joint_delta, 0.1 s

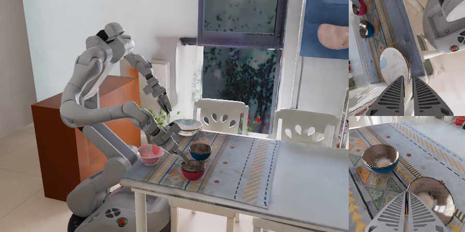R joints -57 -52 -2 -119 15 -49 42, 517 -232 67, 49 42 -76, 75 -64 13, 5. L joints 150 29 -49 -159 46 -6 -28, 227 291 127, 59 -20 -79, -73 29 -62, 21. Camera 965 -1676 856, -31 89 -34, 94 33 0

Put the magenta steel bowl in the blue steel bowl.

R508499504466505462501495 L500500500500500500500502
